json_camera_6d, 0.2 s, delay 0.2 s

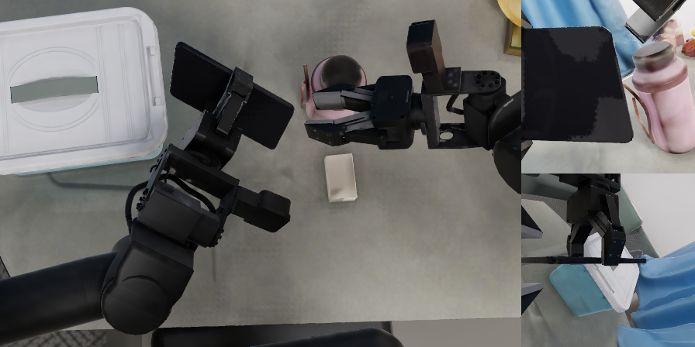R 77 -77 881, -93 0 36, 22 -77 59, 44. L -44 -110 902, 23 -77 59, -47 45 76, 93. Camera 1092, 0 -18 -98
{"right": {"position": [0.077, -0.077, 0.881], "rotation": [-0.276, -0.634, -0.723, 0.224, -0.774, 0.593], "gripper": 0.044}, "left": {"position": [-0.044, -0.110, 0.902], "rotation": [0.854, 0.453, 0.257, -0.468, 0.448, 0.762], "gripper": 0.093}}

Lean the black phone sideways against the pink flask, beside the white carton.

{"right": {"position": [0.035, -0.078, 0.895], "rotation": [-0.274, -0.634, -0.723, 0.223, -0.773, 0.594], "gripper": 0.044}, "left": {"position": [-0.044, -0.110, 0.902], "rotation": [0.854, 0.452, 0.257, -0.466, 0.448, 0.763], "gripper": 0.082}}
